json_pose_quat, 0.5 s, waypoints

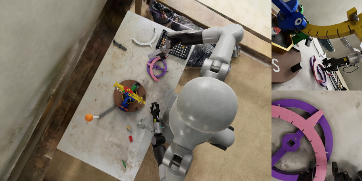R 280 -358 27, 17 19 -97, 77 -64 1, 36. L 169 -2 73, 50 -85 -16, -36 -37 86, 25. Camera 256 127 1434, 6 -12 -99, -91 -42 0
{"right": {"position": [0.280, -0.358, 0.027], "rotation": [0.048, -0.899, -0.420, -0.119], "gripper": 0.036}, "left": {"position": [0.169, -0.002, 0.073], "rotation": [0.562, 0.761, 0.005, 0.324], "gripper": 0.025}}

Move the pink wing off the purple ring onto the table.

{"right": {"position": [0.283, -0.353, 0.019], "rotation": [0.055, -0.899, -0.418, -0.121], "gripper": 0.000}}
